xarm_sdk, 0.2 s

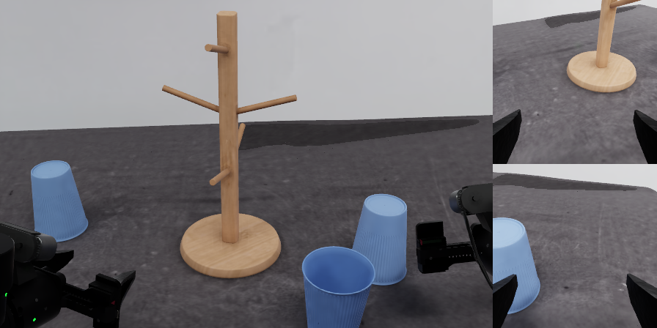R 242 -311 122, 94 -7 -32, -4 -99 10, 88. L 222 155 105, 83 -50 -26, -52 -86 0, 88. Camera -330 21 531, 88 -7 -47, -8 -100 0
right.set_servo_cartesian([242.3, -310.7, 121.6, 163.3, -70.3, 13.4])
right.set_gripper_position(850)
left.set_servo_cartesian([221.5, 154.8, 104.9, -179.3, -74.8, -31.7])
left.set_gripper_position(850)

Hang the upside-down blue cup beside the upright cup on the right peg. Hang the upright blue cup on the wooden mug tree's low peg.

right.set_servo_cartesian([244.2, -306.2, 121.9, 167.4, -68.1, 9.0])
left.set_servo_cartesian([219.2, 131.0, 110.5, -181.5, -76.4, -31.5])
